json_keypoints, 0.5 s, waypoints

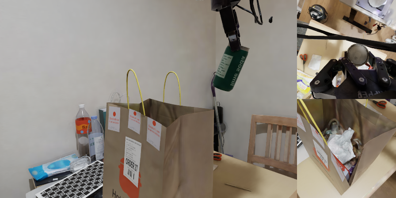R 468 -55 535, -20 -9 -97, -43 90 0, 53. Camera 170 457 491, 80 -58 -15, -59 -80 -4
{"arm": {"points": [491.9, -43.5, 652.5, 483.3, -87.8, 535.4, 452.0, -21.5, 535.6]}}

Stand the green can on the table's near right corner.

{"arm": {"points": [502.5, -212.6, 519.0, 478.5, -270.0, 412.1, 441.2, -222.7, 412.1]}}
